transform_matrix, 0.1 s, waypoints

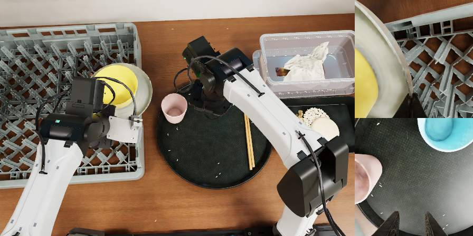R 341 -68 161, 13 0 -99, -31 -95 -5, 24. L 304 192 170, 40 -8 -91, -90 18 -40, 2. Camera 28 28 885, 37 -1 -93, -5 -100 0
right matrix: 0.940 -0.315 0.133 0.341 -0.318 -0.948 0.005 -0.068 0.124 -0.047 -0.991 0.161; gripper: 0.024
left matrix: -0.196 -0.896 0.397 0.304 -0.981 0.181 -0.077 0.192 -0.003 -0.405 -0.915 0.170; gripper: 0.002

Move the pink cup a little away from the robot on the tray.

right matrix: 0.941 -0.324 0.095 0.362 -0.330 -0.942 0.058 -0.023 0.071 -0.086 -0.994 0.156; gripper: 0.025
left matrix: -0.198 -0.896 0.398 0.303 -0.980 0.181 -0.079 0.192 -0.001 -0.406 -0.914 0.170; gripper: 0.000
